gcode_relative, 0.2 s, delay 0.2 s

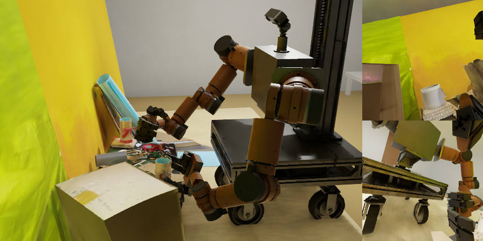R 462 -58 239, -82 56 10, -49 -79 38, 96, tips -93 -63 158, -136 -164 153, -112 -184 148, -37 -90 42, -19 -109 36. L 471 124 95, 98 -15 12, -19 -89 42, 115, tips -94 59 160, -151 179 144, -127 201 141, -37 91 42, -19 109 34. Camera 561 1713 911, -10 -93 -34, -99 10 0

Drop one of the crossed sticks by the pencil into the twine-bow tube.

T1 G91 G1 X0.0 Y0.0 Z0.0 A0.0 B0.0 C0.0 S95.6
T2 G91 G1 X-10.0 Y3.3 Z5.0 A0.0 B0.0 C0.0 S124.5
T2 M100 (thumb) 0.0 -1.2 0.7
T2 M100 (index) -3.1 2.8 -2.5
T2 M100 (middle) -3.2 3.1 -2.6
